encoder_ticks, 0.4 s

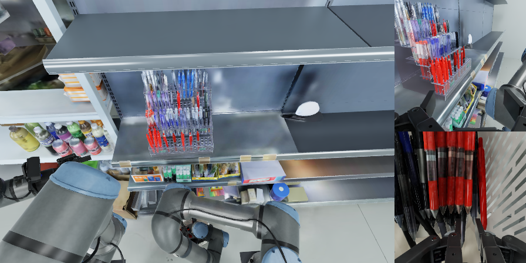R joints -20 -194 -109 44 77 -39, 302 -54 85, 28 9 -96, 92 28 29, 20. L joints -19 -75 -125 -146 47 169, 326 290 884, 41 -89 -18, -91 -42 0, 88. Camera -44 -58 1525, 62 -3 -78, -5 -100 -1
1816,-160,805,2549,2926,1600,20,1829,1196,625,388,2584,3973,88

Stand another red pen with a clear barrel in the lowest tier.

1826,-148,805,2525,2938,1613,14,1829,1196,625,388,2584,3973,88
